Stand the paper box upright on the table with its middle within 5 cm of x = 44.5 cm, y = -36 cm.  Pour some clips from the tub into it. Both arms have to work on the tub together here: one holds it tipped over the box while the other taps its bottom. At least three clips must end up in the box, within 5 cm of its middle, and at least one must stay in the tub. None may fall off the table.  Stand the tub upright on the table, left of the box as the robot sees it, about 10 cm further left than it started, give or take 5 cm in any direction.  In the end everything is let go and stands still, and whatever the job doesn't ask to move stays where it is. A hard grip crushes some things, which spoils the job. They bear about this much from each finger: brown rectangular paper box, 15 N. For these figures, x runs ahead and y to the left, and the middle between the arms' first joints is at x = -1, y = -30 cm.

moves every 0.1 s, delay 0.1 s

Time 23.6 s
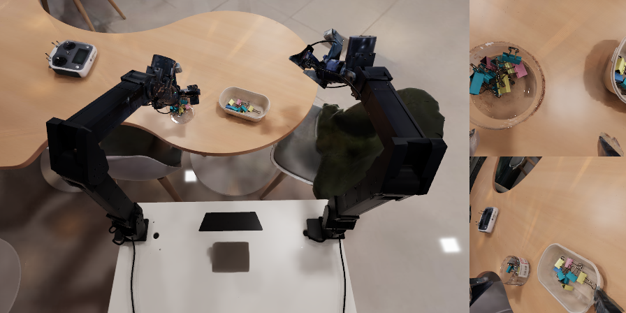C563 R545652407436543564565575514086 L453683400517585549598482498084

L500499498
hold
hold
hold
hold
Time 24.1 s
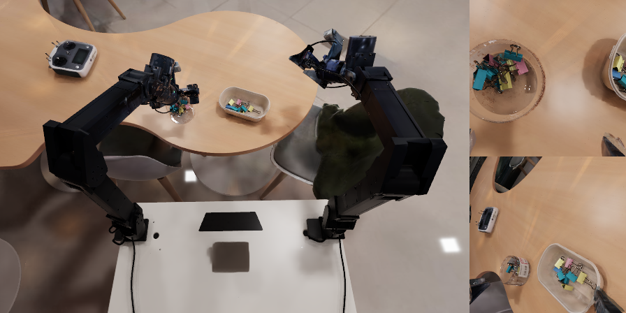C563 R545652407436543564565575514086 L453682399517586549598482498087

hold
hold
hold
hold
hold
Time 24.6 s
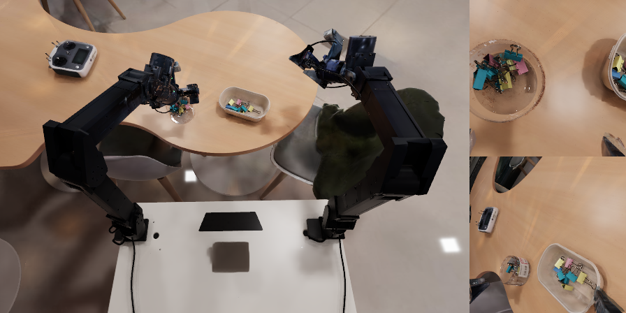C563 R545652407436543564565575514086 L453682399517586548598482498087

hold
hold
hold
hold
hold
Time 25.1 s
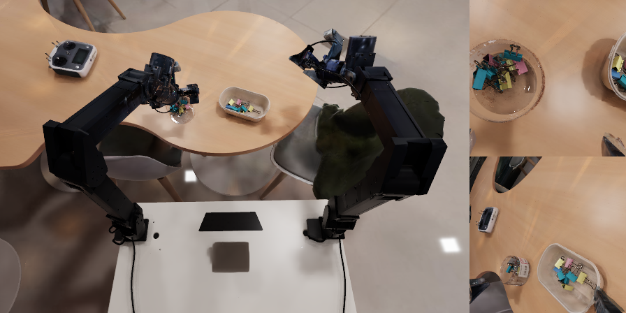C563 R545652407436543564565575514086 L453681399517586548598482498087

hold
hold
hold
hold
hold
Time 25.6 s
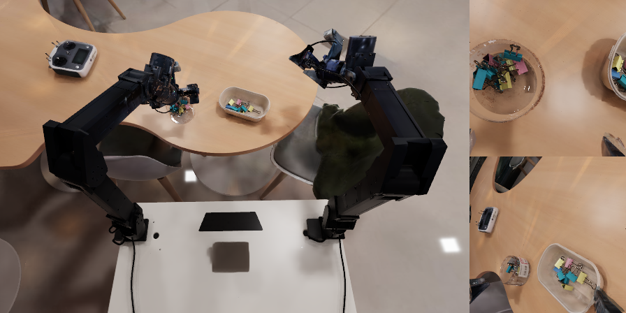C563 R545652407436543564565575514087 L453681399517586548598482498087

done
